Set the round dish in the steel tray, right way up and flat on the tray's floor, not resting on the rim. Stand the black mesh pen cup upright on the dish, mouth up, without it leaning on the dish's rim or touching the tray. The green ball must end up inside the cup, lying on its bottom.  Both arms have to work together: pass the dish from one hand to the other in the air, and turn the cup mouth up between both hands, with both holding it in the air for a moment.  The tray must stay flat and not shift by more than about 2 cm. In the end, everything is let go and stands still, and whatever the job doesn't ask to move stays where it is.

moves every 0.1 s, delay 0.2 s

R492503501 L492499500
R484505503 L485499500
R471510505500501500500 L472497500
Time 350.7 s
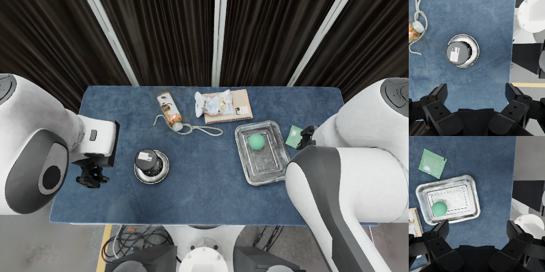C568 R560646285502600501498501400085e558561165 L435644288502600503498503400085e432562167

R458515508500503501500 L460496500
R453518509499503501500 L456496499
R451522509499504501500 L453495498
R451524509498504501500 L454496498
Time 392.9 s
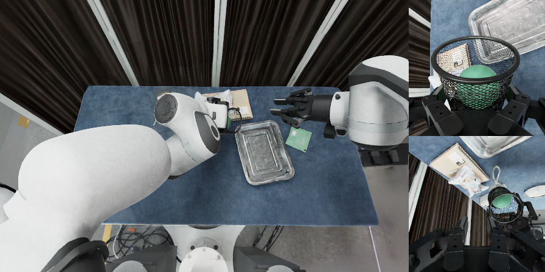C568 R553656336428558538454501411030e563555217 L513684336545584531492539408082e449563239

R509494507 L502504451491503485490
R505496507 L502505450491503485490
R503497507 L502504452492503486490
R502498507 L502505450491502485490
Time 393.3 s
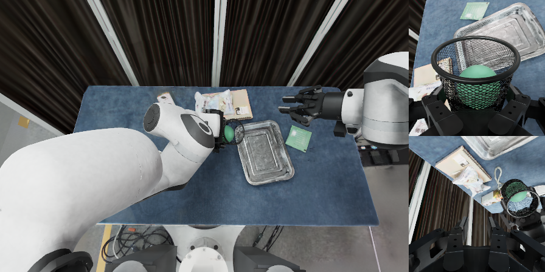C568 R558653336428558538454501411030e563555216 L516687324559578521494530405082e447562237

R502499507 L502505449491502484490
R502500506 L502504452491502485490
R501502505 L501505451491502485490
R501504503 L502505451491502484490
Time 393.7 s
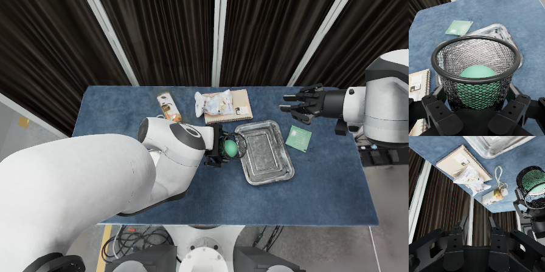C568 R558652337428558538454500411030e564555216 L519690311571570510494520402082e445561236

R500504502 L502505454492501485490
R500503501 L502507454491501485490
L503510453491501484490
L503511459492501486490
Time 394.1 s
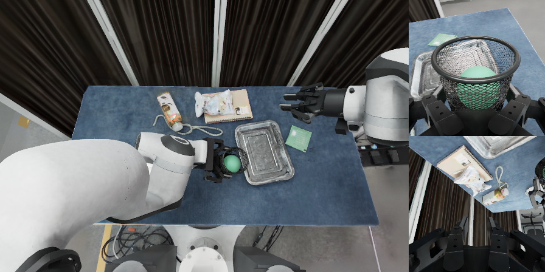C568 R558652338428558538454500411030e564555217 L521692300580560502493512401082e444561236

L502521466493500488490
L501526474494499490490
L501525482495499492490
L499526490497498494490
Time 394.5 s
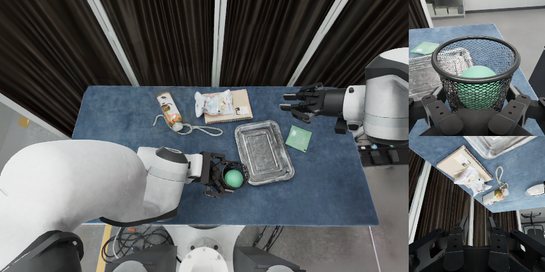C568 R558653338427558537454499411030e564555218 L523696286588548494491504400082e443563240

L499524496499498496490
L499521502500497497490
L500518504500497497490
L501514504500497498490
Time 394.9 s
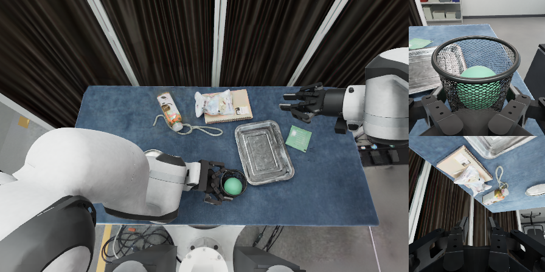C568 R558653338427558537454499411030e564555218 L523703282589544491490500400082e443567248

L501512504500498498490
L500511503
L500511503
L499511502
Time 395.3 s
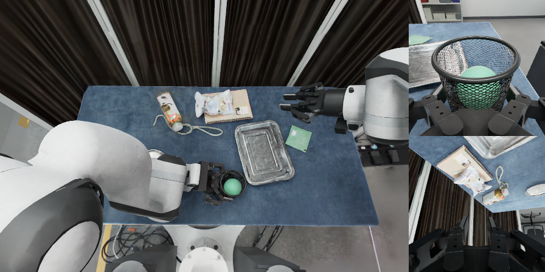C568 R558653338427558537454499411030e564555218 L523707282590543491490500400082e443570252

L499510502
L499509502
L500506502
L500504501
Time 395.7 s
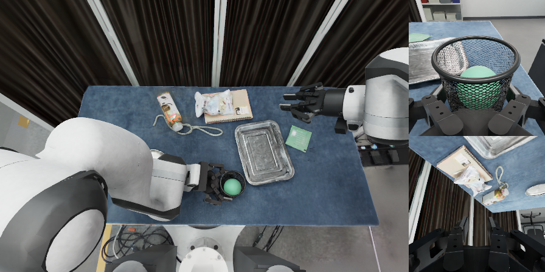C568 R558653338427558537454499411030e564555218 L523710283590543491490500400082e443572255

L500503501
L499502501
L499502501
hold
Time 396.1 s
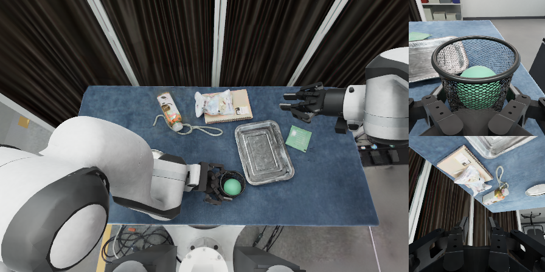C568 R558652338427558537454500411030e564555218 L523710283590542491490500400082e443573256

hold
hold
hold
hold
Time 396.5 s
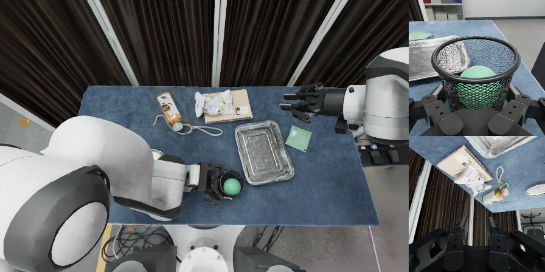C568 R558652338427558537454500411030e564555218 L523711283590542493492500400082e443574256

hold
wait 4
L500499499500500500514
hold
hold
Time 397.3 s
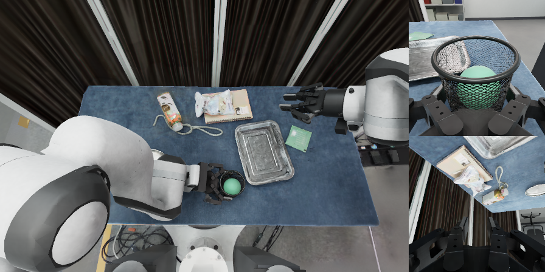C568 R558652338427558537454500411030e564555218 L523711283591542493492500400082e443574256

hold
hold
hold
hold
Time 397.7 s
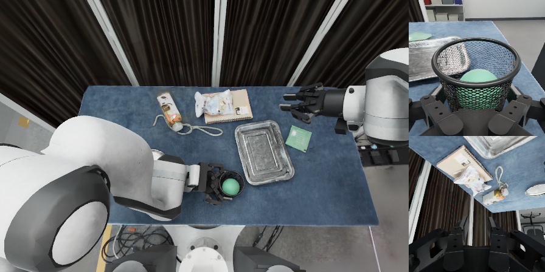C568 R558652338427558537454500411030e564555218 L523711283591542493492500400085e443574256

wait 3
L495497500
L490495500
L478489501
L469484502
L461473502498499501500
L457463502494497502500
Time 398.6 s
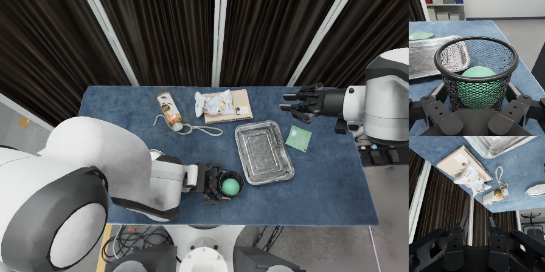C568 R558652338427558537454500411030e564555218 L520710283591542494493501400085e442572255

L457450501488494504460
L459440500483491506460
L458446500480490507460
L455455501480489507460
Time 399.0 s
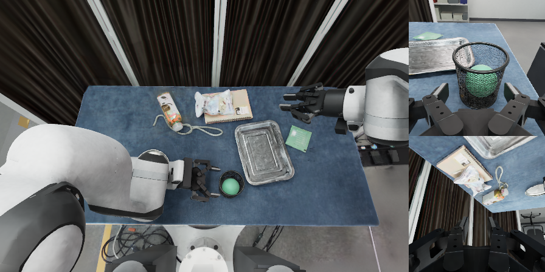C568 R558652338427558537454500411030e564555218 L510702286590543496498496400076e439566246

L457468500482491507460
L453481502482491506469
L451491503482491506478
L448496506482491506489
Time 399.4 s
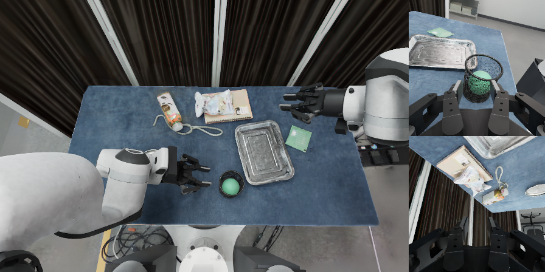C568 R558652338427558537454500411030e564555218 L499689288588547498509480403037e437558229

L461499504486493504500
L461499505486493504500
L459499506485493505500
L453498508483493506500
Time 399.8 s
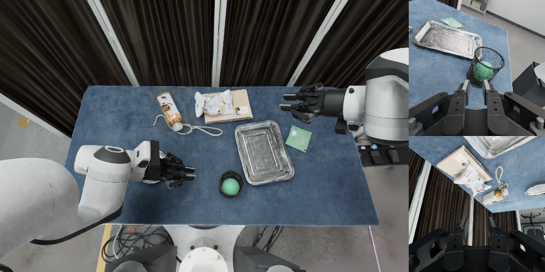C568 R558652338427558537454500411030e564555218 L486687290586550500519467407020e434556225

L462497508487494505500
L461496511486494504500
L459497511485493505500
L453498513483492505500
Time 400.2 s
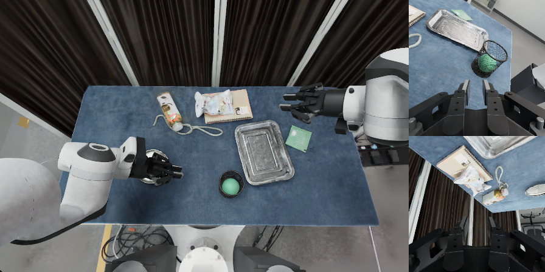C568 R558652338427558537454500411030e564555218 L475687292585553500527457414020e432556224

L461499511487494504500
L459499512486494504500
L457500511484493505500
L452501513482492506500
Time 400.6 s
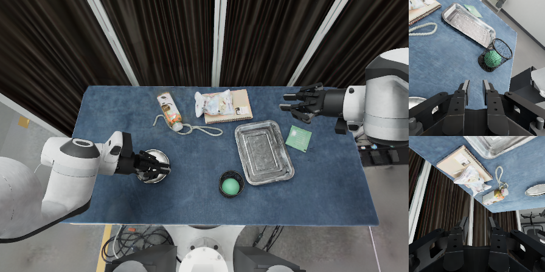C568 R558652338427558537454500411030e564555218 L465686294583556500534450421020e430556223

L461502512486494504500
L459503512485494504500
L456505512484494504500
L450505513482493505500
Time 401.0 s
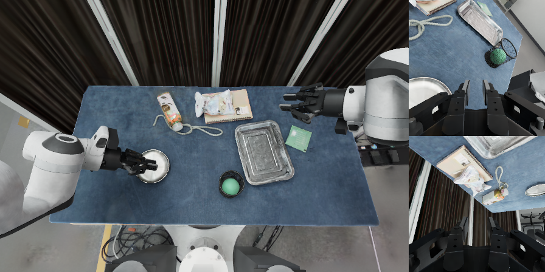C568 R558652338427558537454500411030e564555218 L453685297581559500543442431020e428556223

L459505512485494504500
L456505513484494504500
L454506512483493505500
L449506513481492506500
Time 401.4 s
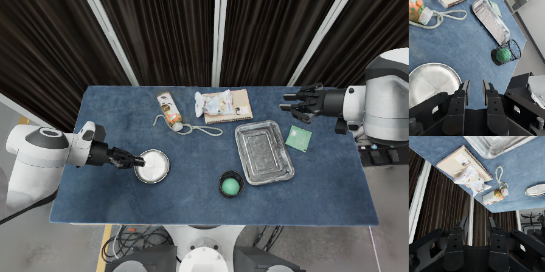C568 R558652338427558537454500411030e564555218 L443684300579561499549436440020e425557225

L458506511485494504500
L459515511483493505500
L459524510480491506500
L466525508481493505500
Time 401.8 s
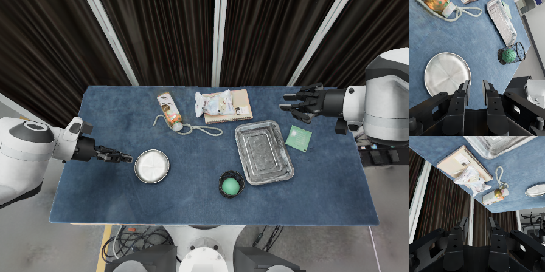C568 R558652338428558537454500411030e564555218 L431684303577564497556431454020e422558229

L473532507483493505500
L481535505485494504500
L485536503486495504500
L486534503487496505500
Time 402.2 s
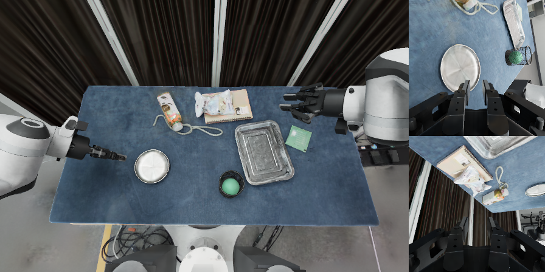C568 R558652338428558537454500411030e564555218 L425689304575566495561428469020e419561234

L487531504489496505500
L488524505491498505500
L489521505492498505500
L490520505493499505500
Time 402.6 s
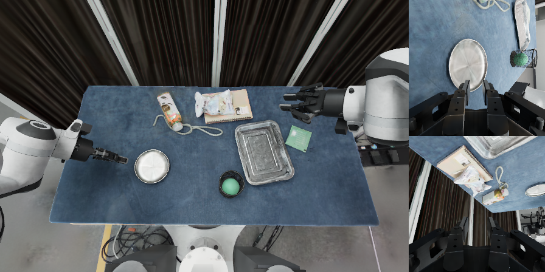C568 R558653338428558537454500411030e564555218 L424696304575566492563425478020e417564240

L490520505493499505500
L491520504493499505500
L491521504493499505500
L491519504494499505500
